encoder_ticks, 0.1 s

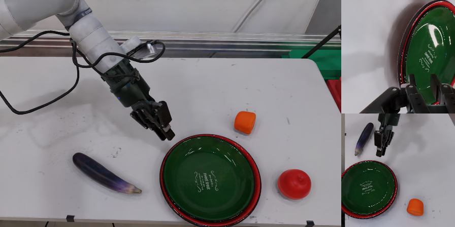R joints -151 -40 -7 -93 -46 -77 34, 453 1 97, -9 -68 -73, -9 -73 68, 27. Camera 141 -191 627, 55 31 -77, 48 -88 -1
324,1593,1974,992,1529,1170,2434,27

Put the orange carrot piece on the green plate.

398,1506,1964,1008,1486,1156,2530,61
